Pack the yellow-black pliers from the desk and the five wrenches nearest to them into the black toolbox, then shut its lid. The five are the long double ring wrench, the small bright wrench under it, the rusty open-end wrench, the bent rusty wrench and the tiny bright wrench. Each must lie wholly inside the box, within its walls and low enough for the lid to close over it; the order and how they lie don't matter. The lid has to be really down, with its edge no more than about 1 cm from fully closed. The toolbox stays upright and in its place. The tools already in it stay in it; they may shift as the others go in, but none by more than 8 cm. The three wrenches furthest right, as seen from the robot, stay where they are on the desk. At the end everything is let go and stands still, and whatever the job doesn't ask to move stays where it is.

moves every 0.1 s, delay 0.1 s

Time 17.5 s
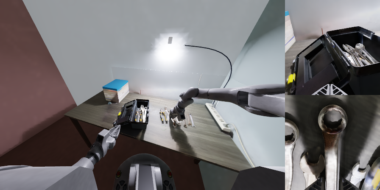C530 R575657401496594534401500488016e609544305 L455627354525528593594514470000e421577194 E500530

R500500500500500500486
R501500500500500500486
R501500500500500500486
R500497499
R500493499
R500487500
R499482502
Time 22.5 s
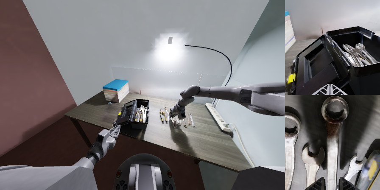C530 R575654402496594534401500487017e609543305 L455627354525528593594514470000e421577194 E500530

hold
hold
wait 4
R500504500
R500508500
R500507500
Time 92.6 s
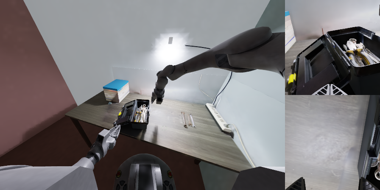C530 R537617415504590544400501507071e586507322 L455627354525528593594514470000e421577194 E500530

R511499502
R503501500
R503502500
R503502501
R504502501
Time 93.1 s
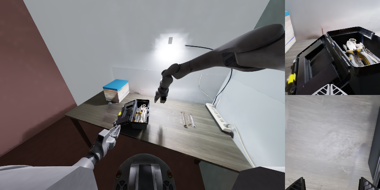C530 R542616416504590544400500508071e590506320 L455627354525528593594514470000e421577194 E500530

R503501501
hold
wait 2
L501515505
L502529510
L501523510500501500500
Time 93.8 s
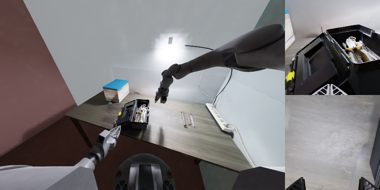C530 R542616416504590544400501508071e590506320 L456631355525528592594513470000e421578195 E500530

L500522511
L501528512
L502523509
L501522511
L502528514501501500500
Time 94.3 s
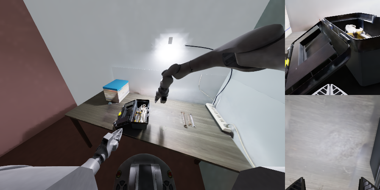C530 R542616416504590544400501508071e590506320 L456644359526529592594513469000e421584203 E500530

L501521512
L502513520
L504513529
L503508523
L503501518
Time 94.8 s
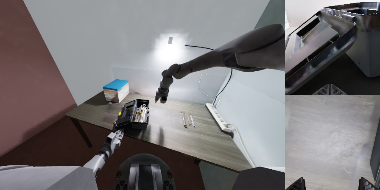C530 R542616416504590544400501508071e590506320 L457654368527528592594513469000e422590213 E500530

L504499518
L501498516
L499497511
L495494506
L492490503
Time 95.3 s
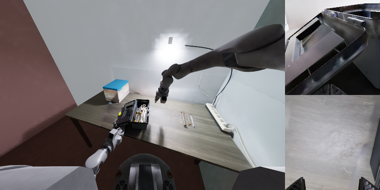C530 R542616416504590544400501508071e590506320 L457653374527528592594513468000e422593219 E500530

L492488502
L491486502
L491483502
L491481502
L492478502
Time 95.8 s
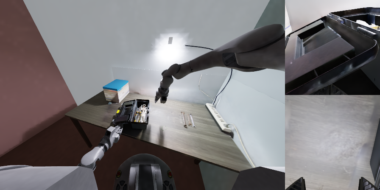C530 R542616416504590544400501508071e590506320 L453648375527529592594513468000e420591217 E500530

L493476502
L496474502
L498474501
L498474501
L498474501
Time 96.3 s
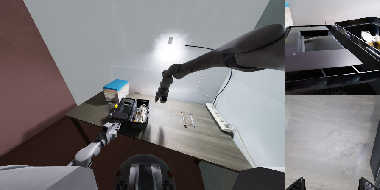C530 R542616416504590544400501508071e590506320 L450638375527529592594513469000e418589214 E500530

L498471501
L499468501
L504466501
L509465500
L514465500
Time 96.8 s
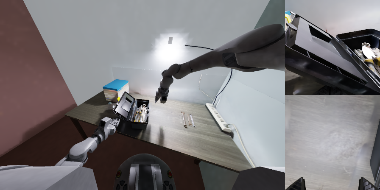C530 R542616416504590544400501508071e590506320 L450625375527529592594513468000e417587212 E500530

L517466500
L524469498
L528472498
L532477497
L534480497
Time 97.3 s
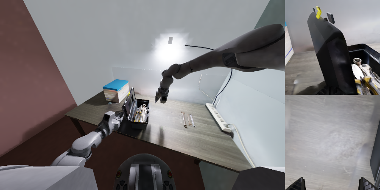C530 R542616416504590544400501508071e590506320 L461611374527529592594513468000e418588212 E500530

L521487499
L520490499
L527493498
L535496497
L535499498
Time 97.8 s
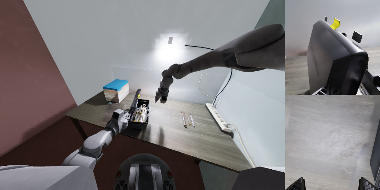C530 R542616416504590544400501508071e590506320 L475607372527528592594513468000e422591215 E500530

L533505497
L531511497
L529516498
L526518499
L521518500
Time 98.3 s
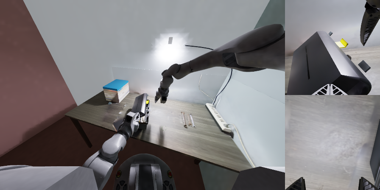C530 R542616416504590544400501508071e590506320 L492611370527528592594513468000e427594217 E500530

L517518500
L513516500
L510515500
L508512500
L506510500
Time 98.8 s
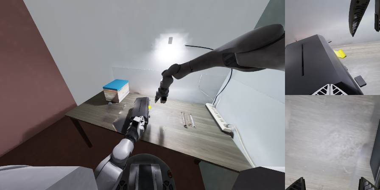C530 R542616416504590544400501508071e590506320 L499620370527528592594513468000e430595219 E500530

L504507501
L503506501
L501497499
L498490497
L492480490500500500524
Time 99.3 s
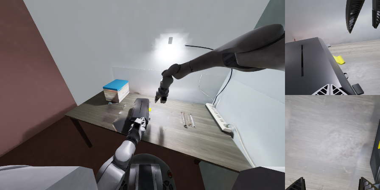C530 R542616416504590544400501508071e590506320 L501621369527528592594513468000e430595218 E500530

L488474483500500500524
L483470478500500500540
L480470474499500501527
L488483483499500501515
L496497493
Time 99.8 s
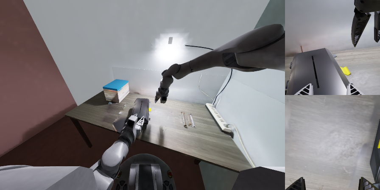C530 R542616416504590544400501508071e590506320 L494608361527527592594513469045e427590210 E500530

L500503498
hold
hold
hold
hold
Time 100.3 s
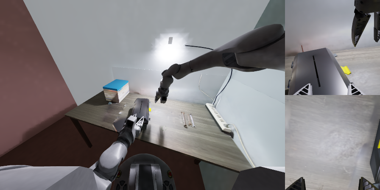C530 R542616416504590544400501508071e590506320 L493607360527528592594513469047e426589209 E500530

hold
hold
hold
hold
hold
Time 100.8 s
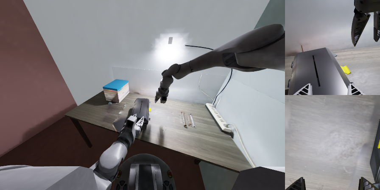C530 R542616416504590544400501508071e590506320 L493607360527528592594513469047e426589209 E500530

hold
hold
hold
hold
hold
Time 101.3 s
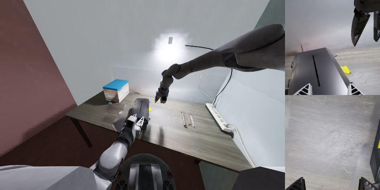C530 R542616416504590544400501508071e590506320 L493607360527528592594513469047e426589209 E500530

done
